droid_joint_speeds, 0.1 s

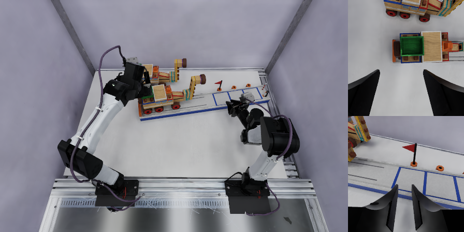R joints -5 101 25 74 -25 -1, 417 -262 117, 93 36 -2, 36 -93 0, 23. L joints -25 86 92 -52 -23 -25, 368 194 273, 74 8 -67, 16 -99 5, 80. Camera -173 15 960, 51 2 -86, 1 -100 -2

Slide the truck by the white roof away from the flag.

[0.00, 0.00, 0.00, 0.00, 0.00, 0.00, 0.71, 0.00, -0.13, -0.11, 0.01, 0.01, 0.01, 0.05]
